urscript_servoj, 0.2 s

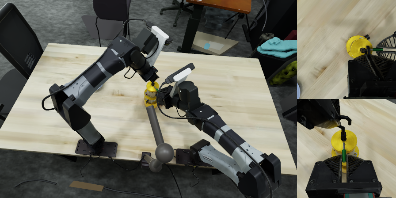R joints 34 51 34 -13 -8 -3, 258 -37 189, 63 61 -49, 69 -73 -2, 8. L joints -38 91 100 -72 5 9, 289 1 255, 31 -35 -89, -74 -67 1, 6. Camera -170 -8 846, 50 3 -87, 9 -100 2
servoj([0.6000, 0.8901, 0.5927, -0.2216, -0.1427, -0.0547]) # right
rq_move(232) # right
servoj([-0.6672, 1.5892, 1.7457, -1.2499, 0.0866, 0.1557]) # left
rq_move(240) # left

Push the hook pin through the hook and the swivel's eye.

servoj([0.6012, 0.8880, 0.6009, -0.2204, -0.1400, -0.0557]) # right
rq_move(249) # right
servoj([-0.6650, 1.5911, 1.7459, -1.2536, 0.0828, 0.1573]) # left
rq_move(255) # left
